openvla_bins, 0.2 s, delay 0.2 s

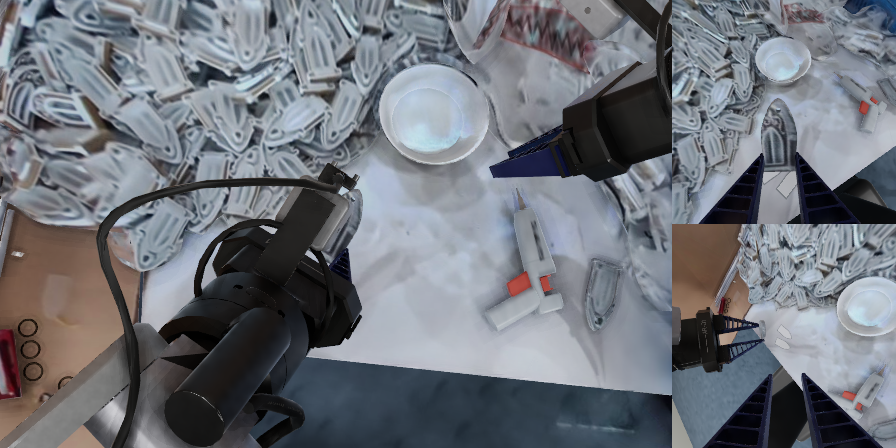R 137 -51 634, -69 18 70, 59 -42 69, 31. L -8 19 715, 35 -39 85, 85 52 -11, 32. Camera 832, 14 -22 -97

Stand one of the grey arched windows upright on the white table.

116 133 136 124 125 122 73 134 125 127 136 132 139 51
